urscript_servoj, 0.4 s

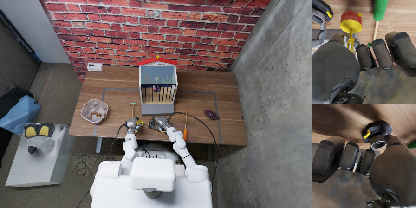R joints -65 -21 -27 -112 -54 -11 22, 451 34 33, 2 59 -81, -100 3 0, 32, tips -20 -136 248, -18 -177 248, -3 -137 150, 18 -140 143, 34 -152 127. L joints 78 22 31 -137 70 60 -9, 438 132 95, 34 -37 -87, 73 68 0, 9, tips -40 157 233, -41 173 233, -19 146 142, 0 151 132, 19 159 122. Camera -95 -1 1457, 46 1 -89, 6 -100 2
servoj([-1.1325, -0.3705, -0.4699, -1.9596, -0.9494, -0.1890, 0.3850]) # right
rq_move(167) # right
set_thumb([-0.020, -0.136, 0.248]) # right
set_index([-0.018, -0.177, 0.248]) # right
set_middle([-0.003, -0.137, 0.150]) # right
set_ring([0.018, -0.140, 0.143]) # right
set_little([0.034, -0.152, 0.127]) # right
servoj([1.3656, 0.3851, 0.5438, -2.3842, 1.2193, 1.0464, -0.1559]) # left
rq_move(230) # left
set_thumb([-0.040, 0.157, 0.233]) # left
set_index([-0.041, 0.173, 0.233]) # left
set_middle([-0.019, 0.146, 0.142]) # left
set_ring([0.000, 0.151, 0.132]) # left
set_little([0.019, 0.159, 0.122]) # left

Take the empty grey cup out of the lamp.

servoj([-1.1981, -0.5297, -0.3693, -2.0199, -0.8082, 0.0050, 0.4119]) # right
rq_move(190) # right
set_thumb([-0.021, -0.135, 0.248]) # right
rq_move(255) # left
set_thumb([-0.040, 0.156, 0.233]) # left
